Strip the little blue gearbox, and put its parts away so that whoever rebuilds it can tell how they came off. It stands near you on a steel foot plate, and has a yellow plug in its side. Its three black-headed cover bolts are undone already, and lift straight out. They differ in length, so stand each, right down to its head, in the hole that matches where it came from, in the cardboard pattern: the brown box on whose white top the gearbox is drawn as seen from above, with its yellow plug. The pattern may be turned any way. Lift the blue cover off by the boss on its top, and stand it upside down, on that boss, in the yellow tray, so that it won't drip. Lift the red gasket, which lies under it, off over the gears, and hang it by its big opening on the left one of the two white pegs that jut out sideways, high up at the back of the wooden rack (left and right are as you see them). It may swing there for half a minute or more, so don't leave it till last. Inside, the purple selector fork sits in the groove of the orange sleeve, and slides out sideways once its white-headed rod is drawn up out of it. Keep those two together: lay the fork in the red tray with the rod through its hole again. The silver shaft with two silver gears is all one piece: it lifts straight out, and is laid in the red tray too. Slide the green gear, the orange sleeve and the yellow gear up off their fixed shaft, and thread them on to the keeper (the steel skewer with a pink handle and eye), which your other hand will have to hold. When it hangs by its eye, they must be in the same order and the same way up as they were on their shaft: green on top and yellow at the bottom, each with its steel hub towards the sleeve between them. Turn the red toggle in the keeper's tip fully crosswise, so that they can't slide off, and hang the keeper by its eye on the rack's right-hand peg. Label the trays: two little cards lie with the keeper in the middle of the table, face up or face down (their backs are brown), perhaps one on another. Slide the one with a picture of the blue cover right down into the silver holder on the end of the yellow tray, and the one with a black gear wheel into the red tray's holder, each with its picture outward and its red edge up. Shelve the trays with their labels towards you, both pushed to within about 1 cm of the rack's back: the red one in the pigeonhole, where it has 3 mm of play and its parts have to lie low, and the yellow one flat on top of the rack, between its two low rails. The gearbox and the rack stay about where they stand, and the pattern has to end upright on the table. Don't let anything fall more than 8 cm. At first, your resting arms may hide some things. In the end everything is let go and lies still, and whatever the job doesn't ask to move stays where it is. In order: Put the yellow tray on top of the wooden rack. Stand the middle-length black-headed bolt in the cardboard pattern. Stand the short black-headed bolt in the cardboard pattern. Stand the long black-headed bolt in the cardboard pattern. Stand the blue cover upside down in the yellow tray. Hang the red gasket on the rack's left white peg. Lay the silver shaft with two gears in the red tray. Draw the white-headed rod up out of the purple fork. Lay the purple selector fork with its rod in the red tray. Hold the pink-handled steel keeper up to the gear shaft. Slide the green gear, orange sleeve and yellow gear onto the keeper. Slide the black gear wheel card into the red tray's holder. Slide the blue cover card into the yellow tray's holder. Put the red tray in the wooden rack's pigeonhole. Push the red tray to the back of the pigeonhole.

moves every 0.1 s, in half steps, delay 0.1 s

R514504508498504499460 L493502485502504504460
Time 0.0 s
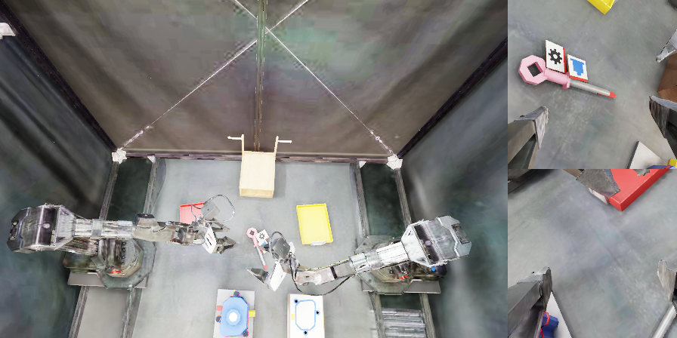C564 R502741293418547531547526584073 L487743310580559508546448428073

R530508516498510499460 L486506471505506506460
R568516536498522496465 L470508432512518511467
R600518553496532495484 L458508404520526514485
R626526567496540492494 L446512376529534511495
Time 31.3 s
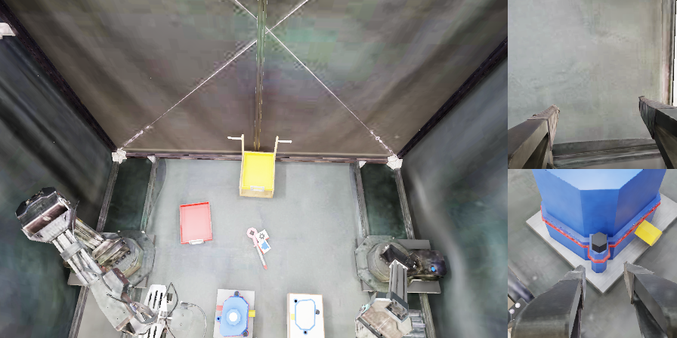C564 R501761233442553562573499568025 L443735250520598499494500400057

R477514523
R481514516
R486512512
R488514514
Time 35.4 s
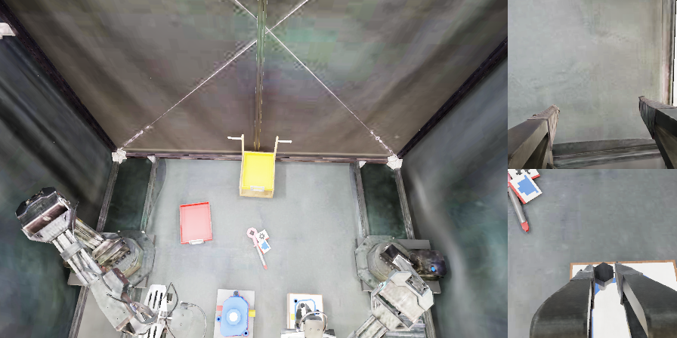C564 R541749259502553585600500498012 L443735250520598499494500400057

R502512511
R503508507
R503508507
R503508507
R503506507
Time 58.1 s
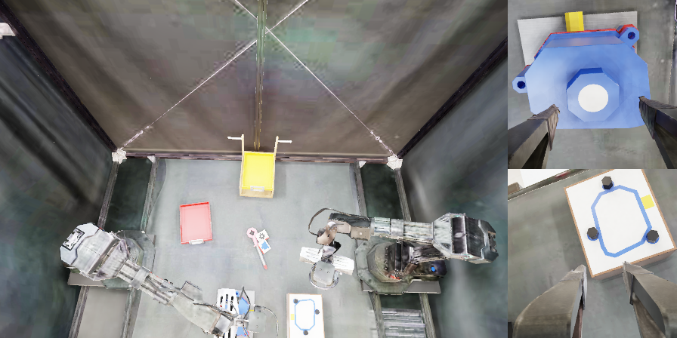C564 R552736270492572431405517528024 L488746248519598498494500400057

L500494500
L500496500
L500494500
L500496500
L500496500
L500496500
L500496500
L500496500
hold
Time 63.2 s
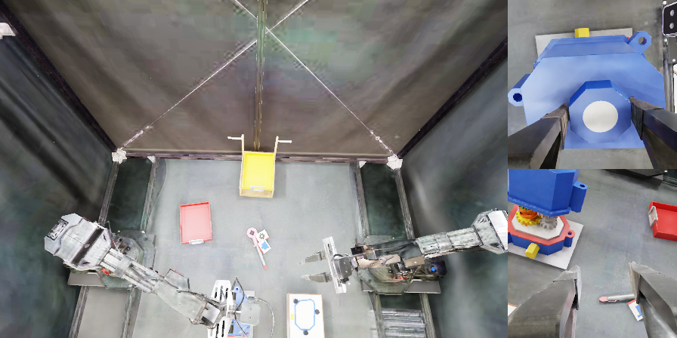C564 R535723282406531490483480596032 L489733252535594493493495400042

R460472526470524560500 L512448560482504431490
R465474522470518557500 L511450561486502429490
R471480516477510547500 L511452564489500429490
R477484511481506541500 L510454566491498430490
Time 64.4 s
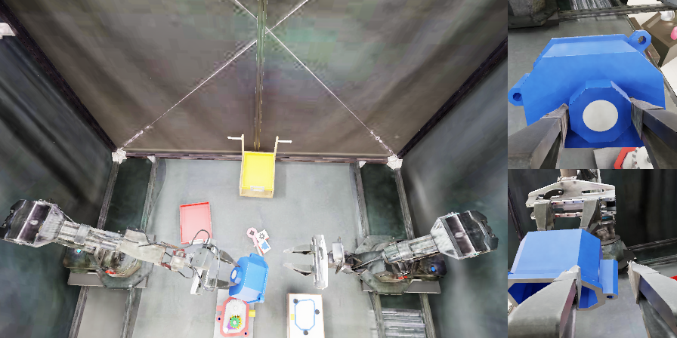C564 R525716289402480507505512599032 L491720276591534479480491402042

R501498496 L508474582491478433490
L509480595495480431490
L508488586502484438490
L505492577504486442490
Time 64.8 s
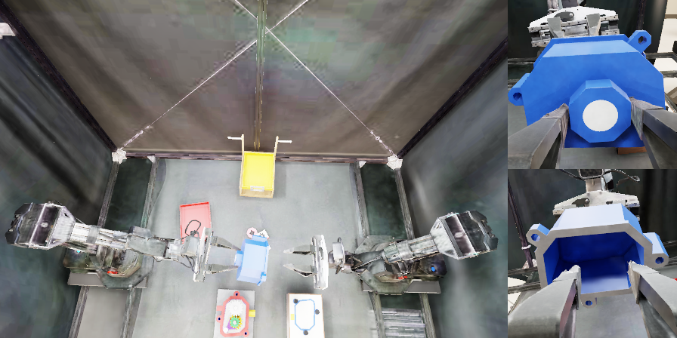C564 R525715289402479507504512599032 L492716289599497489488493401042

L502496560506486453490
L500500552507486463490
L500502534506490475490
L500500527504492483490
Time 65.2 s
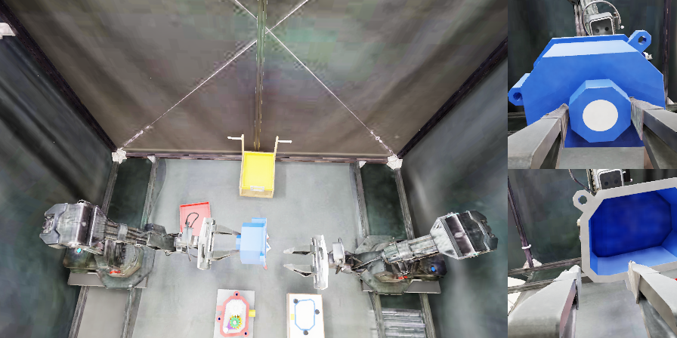C564 R525716289402479507504512599032 L493715299595470495494498400042

L503498517503494490490
L504498508502496494490
L505498506
L507496505
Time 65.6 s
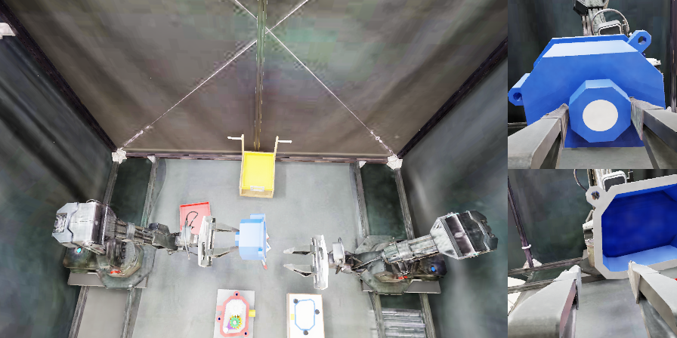C564 R525716289402479507504512599032 L492716301594466497496498400042

L507496505
L507496505
L503498502
L503498502
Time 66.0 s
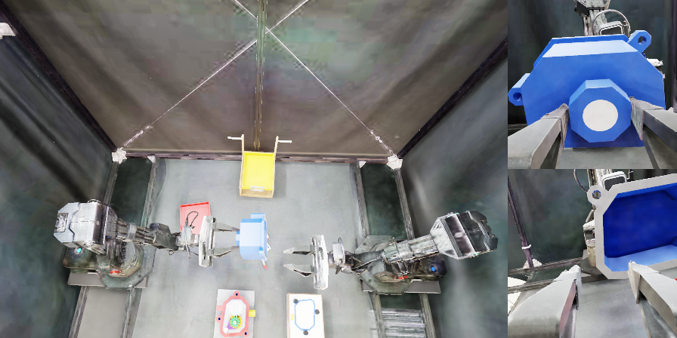C564 R525715289402479507504512599032 L493715301594465498497499400042

L502498501
hold
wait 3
R490502503
R478498504
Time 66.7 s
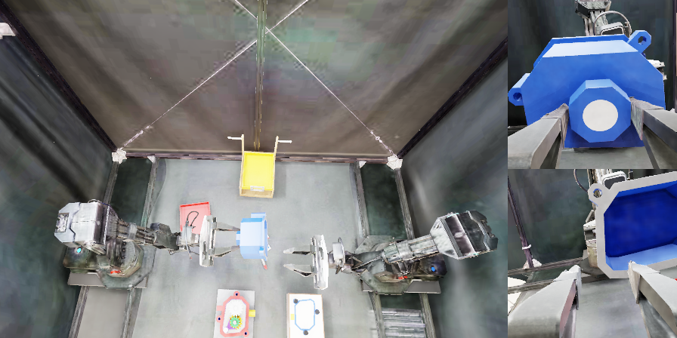C564 R524716288402479506504511599032 L493715301593465498497499400042

R455494508
R439490511
R433486511
R436484511
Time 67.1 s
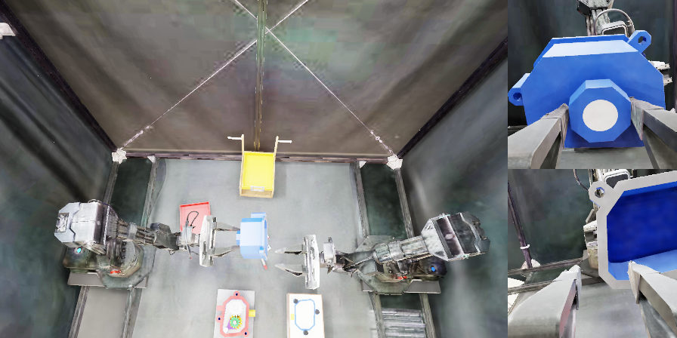C564 R517716289402480506504511599032 L493715301594465498497499400042

R450486509
R464486506
R481488506
R489492505
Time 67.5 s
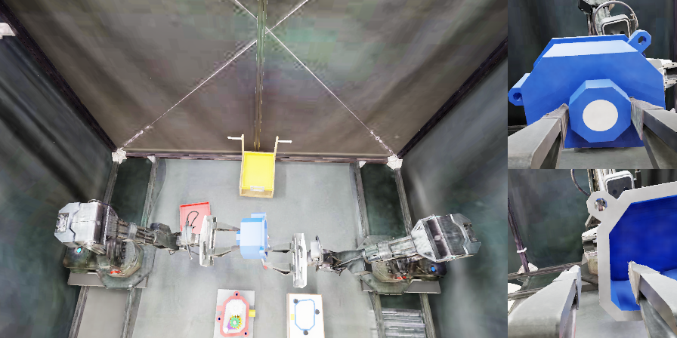C564 R509715290402480506504511599032 L493715301594465498497499400042

R495492504
R497490505
R497490505
R497488505
R498494503
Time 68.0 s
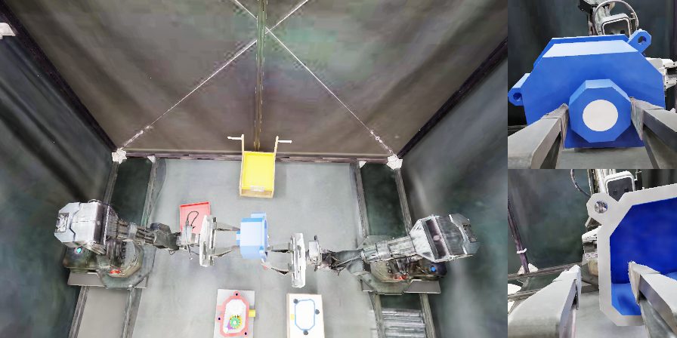C564 R509714290402480506504511599032 L493715301594465498497499400042

R499494502
hold
hold
hold
R502498501499500502468
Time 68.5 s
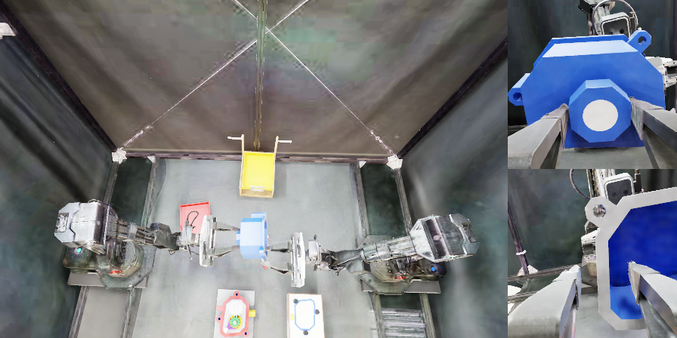C564 R508714290402480506504511599032 L493715301594465498497499400042

R500498500499500502468
R500498500502500501482
R500498500502500501493
R500498500502500501493
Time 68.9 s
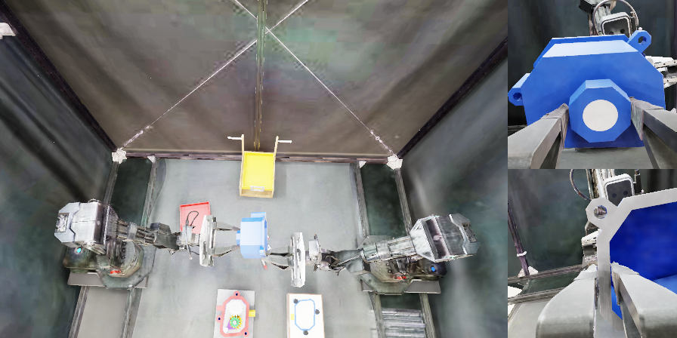C564 R508714290402479506504512599008 L493715302594465498498499400042

R500498500502500501493
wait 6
L500502497500502500519
L498502499500500500519
L500500500500500500514
hold
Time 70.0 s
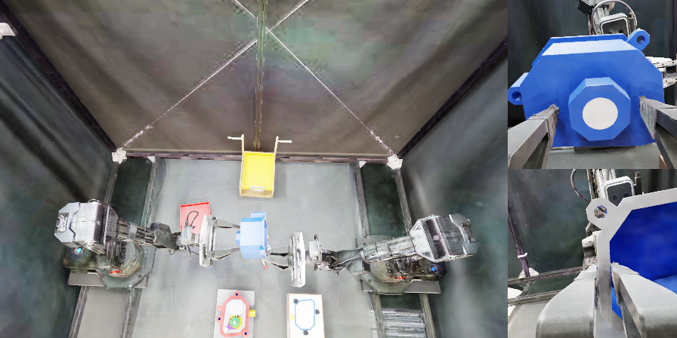C564 R508713290403478506504511599008 L493715301593464498497499400058

hold
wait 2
L484508501
L467514501
L439536489496506512500
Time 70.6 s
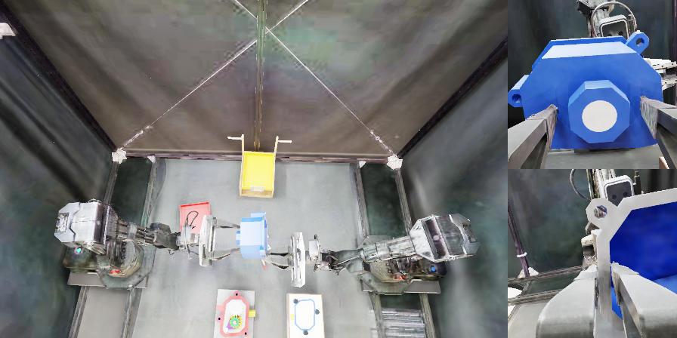C564 R508714290402479506504511599008 L492715301593464498497499400059

L417556478494510525500
R520504499 L433568450488520548500
R538508498500502497493 L455580424483528566500
R538516544501510474493 L470588408485528580500
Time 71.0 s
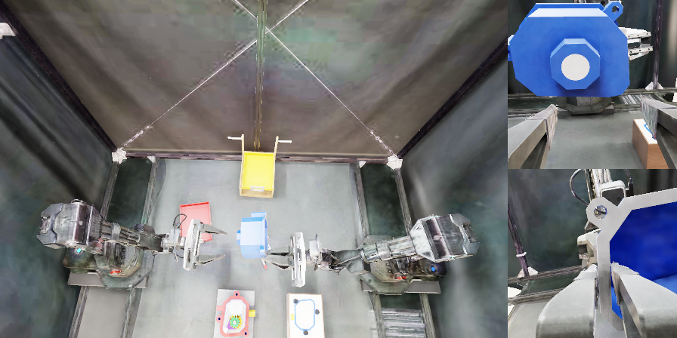C564 R510714291402479507505512599008 L481723296598481492490492401059

R527522583503516451493 L472590402489528581500
R509528622503522433493 L469592405496522585464
R497524635502522428493 L474586408502518587464
R488516631499516426493 L476578409512514587477
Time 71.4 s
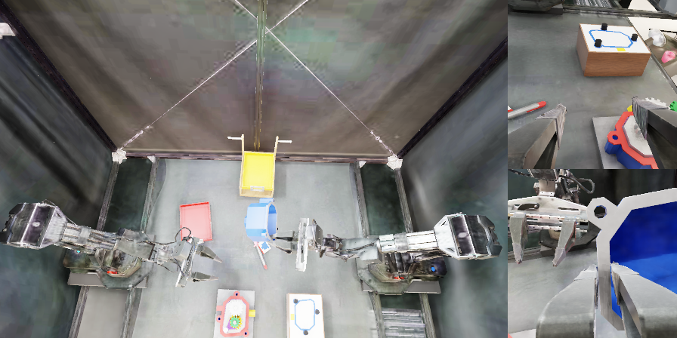C564 R513718306402509517518506598008 L476739280593530476483478404038

R485514624495512423493 L476578412521510588494
R487510626492508421493 L477574415529502587500
R486514620487504422493 L478574421543498584500
R486512617480500425493 L491576437547498565500
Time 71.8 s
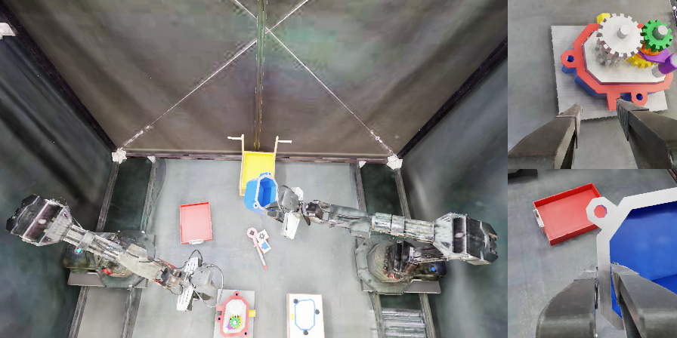C564 R510721329419554524526496597008 L472752264562576480491481402024

R486510617477498425493 L501580450542496552500
R489516620477494432493 L510566475526496528500
R494522623478492438493 L515546489512498511500
R499530605485494462493 L513524499
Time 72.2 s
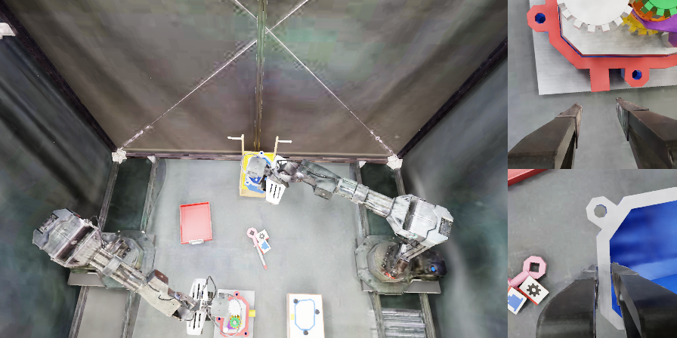C564 R507725351452586513522497598008 L471764256539592498495501400024

R504536584491498481493 L508510499
R502528553 L507502500
R500516534 L507502500
R497500515 L506502502
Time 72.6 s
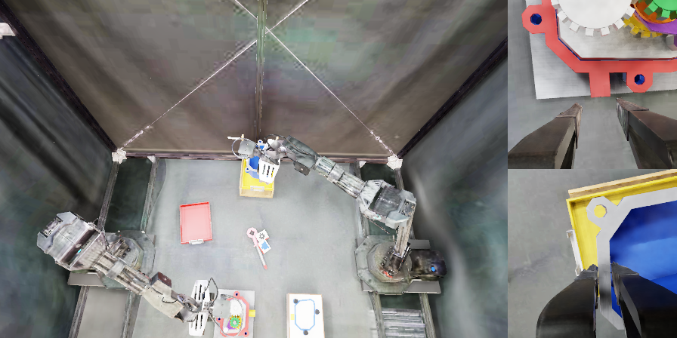C564 R508733366465593508520500598008 L472766256538592499495501400024

R495490504 L506502502
R496484499 L504500501
R496484499
R497486498
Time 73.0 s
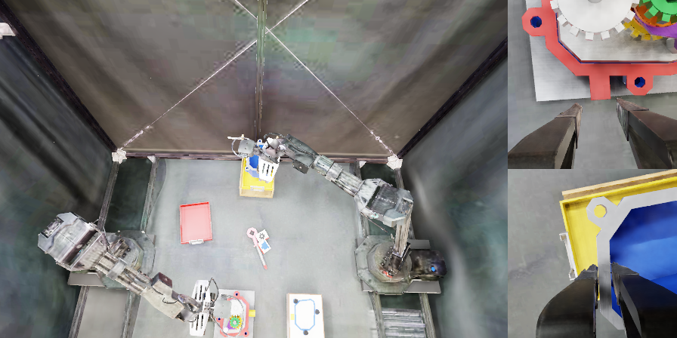C564 R508734367465593507520500598008 L472767256538592499495501400024

R501488498
R500490500
R500490497
R500490497
R501490498
R501496498
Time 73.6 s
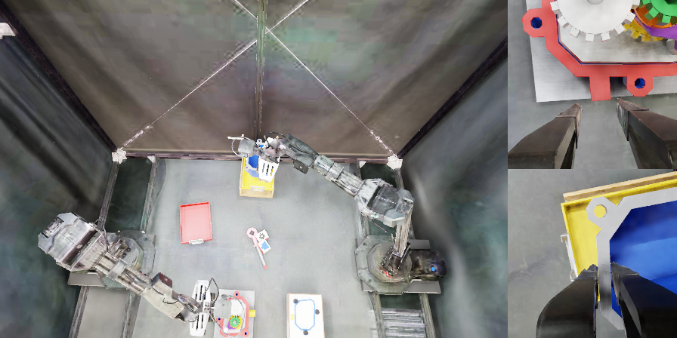C564 R507733367464593507520500598008 L472767256538592500495502400024

R500496500
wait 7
R502514504500498497493
R503526507497496493493
R503536507497496493493
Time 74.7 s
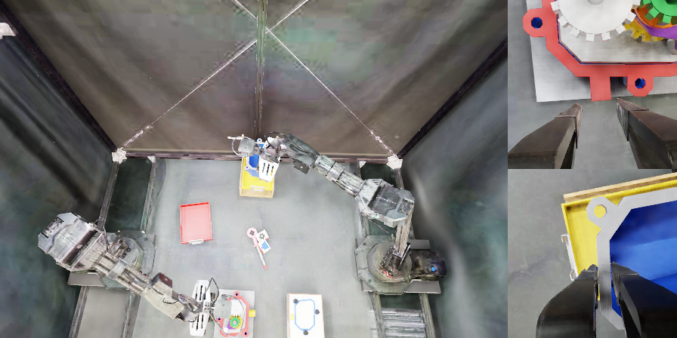C564 R507733367464593508520500598008 L472767256538592500495502400024

R502546504499498494493
R502540504
R505534503
R506528502496500495493
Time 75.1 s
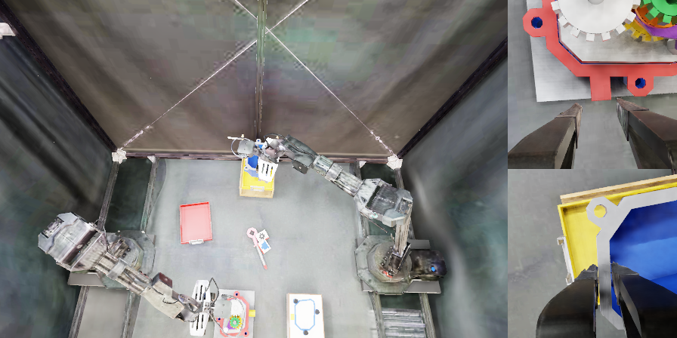C564 R507735367464593508519499598008 L472767256538592500495502400024

R506528499496500495493
R507528500496500495493
R507528500496500495493
R504522501
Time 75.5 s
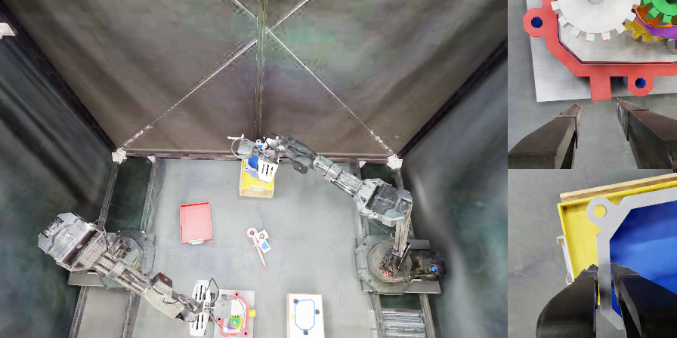C564 R507736367464593508519499598008 L472767256538592500495502400024

R502514501
R500506500
R501504498
hold
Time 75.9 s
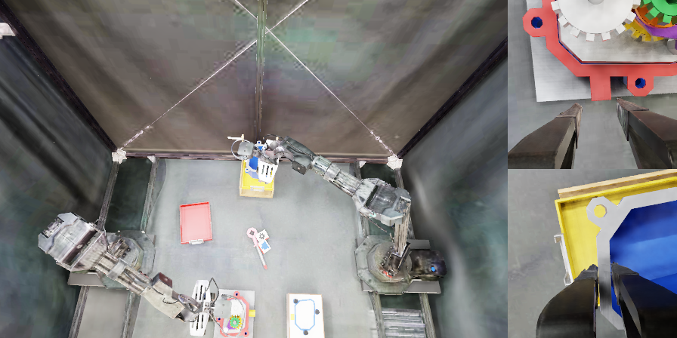C564 R508738367466594507519500598008 L472767256538592500495502400024

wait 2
R500504500
R498510499
R500512500
R500514500
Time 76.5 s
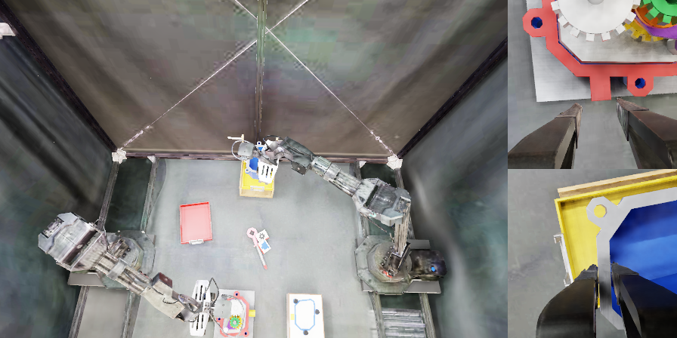C564 R508739367466594507519500598008 L472767256538592500495502400024

R498514499
R500500500
R500500500500500500493
hold
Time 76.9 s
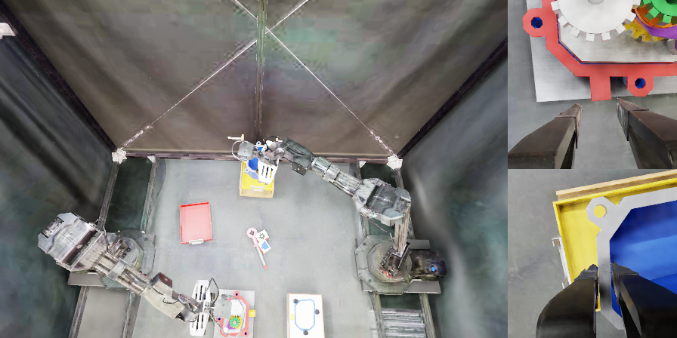C564 R507740368465593508519499598008 L472767256538592500495502400024

hold
R500502500500500500517 L503510500
R500502500500500500517 L508516496499500502500
R506488499500500500513 L508522496
R510478497 L512522496
R518452495 L513522499
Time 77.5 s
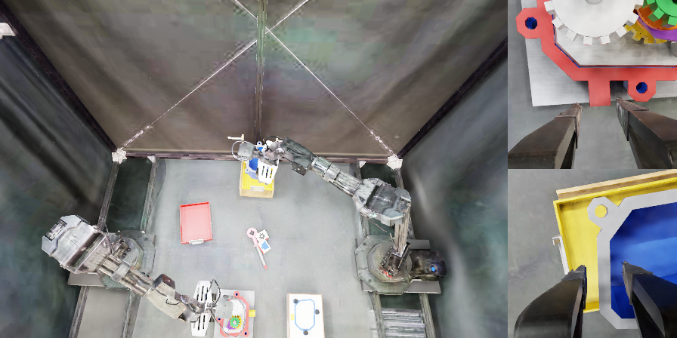C564 R508740367465594507519499598023 L473770256537593499495501400024

R524426497 L513520499
R520424499 L510512500
R513434502 L506504499
R506458502 L506498499
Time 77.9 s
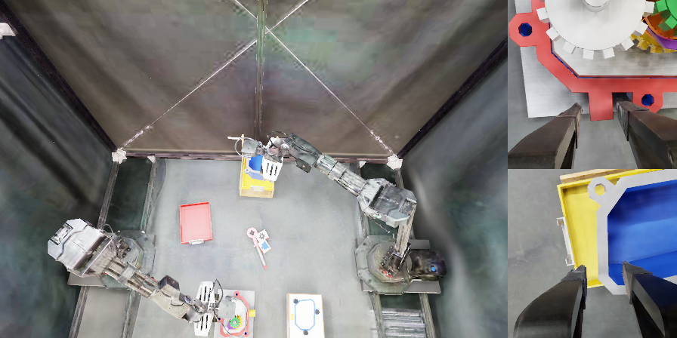C564 R511733367467594506519500598023 L474773256537593499495501400024

R502470501
R498474499
R497476500
R497478500
R498478503
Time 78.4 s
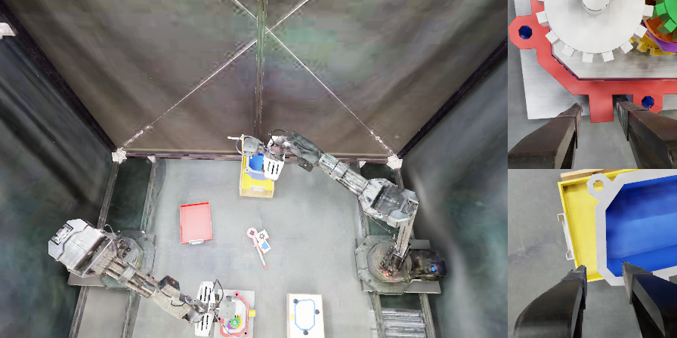C564 R512731367467594506518500598023 L475773255537593499495501400024

R498482499
R499490502
R499494502
hold
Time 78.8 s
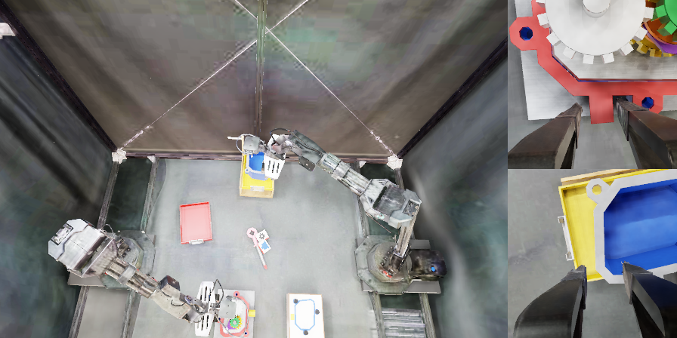C564 R512729367465593507518499598023 L475773255537593499495501400024

hold
hold
L498500499500500500483
L500500500500500500483
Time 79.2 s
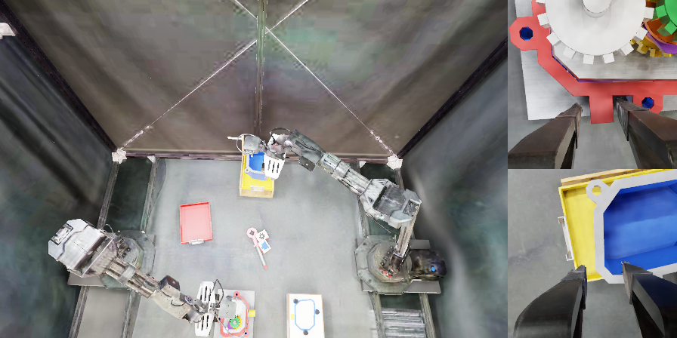C564 R512728367465593507518499598023 L475773255538593499495501400020

L500500500500500500492
L498500499500500500493
L500500500500500500493
L498500499500500500493
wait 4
L500486500
L500472500
L500444500
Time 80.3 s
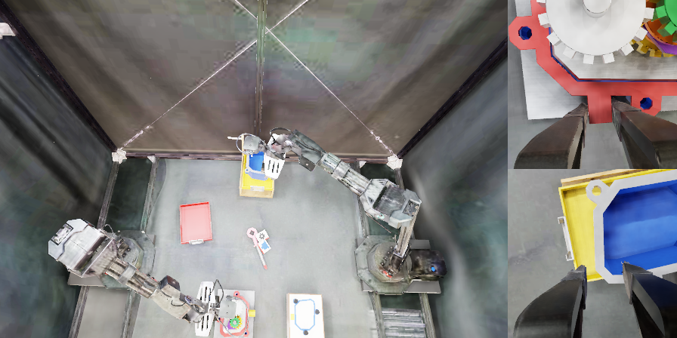C564 R512728367465593507518499598023 L475772255537593499496501400015

L501420498
L501412498
L502410497
L504428498
